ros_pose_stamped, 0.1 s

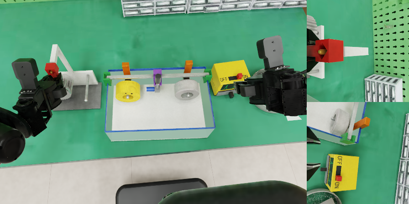R 465 -258 245, 57 9 -82, 16 -99 0, 32. L 570 344 218, 86 -5 -51, -6 -100 -1, 18. Camera 151 58 862, 41 -4 -91, -10 -99 0
right_pose: {position: {x: 0.4646, y: -0.2582, z: 0.2454}, orientation: {x: -0.950, y: -0.075, z: -0.302, w: 0.021}}
right_gripper: {position: 0.0318}
left_pose: {position: {x: 0.5696, y: 0.3441, z: 0.2176}, orientation: {x: 0.868, y: -0.026, z: 0.496, w: 0.011}}
left_gripper: {position: 0.0179}

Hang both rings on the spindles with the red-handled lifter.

right_pose: {position: {x: 0.4646, y: -0.2583, z: 0.2452}, orientation: {x: -0.950, y: -0.075, z: -0.302, w: 0.022}}
left_pose: {position: {x: 0.5697, y: 0.3430, z: 0.2156}, orientation: {x: 0.868, y: -0.026, z: 0.495, w: 0.014}}
left_gripper: {position: 0.0000}
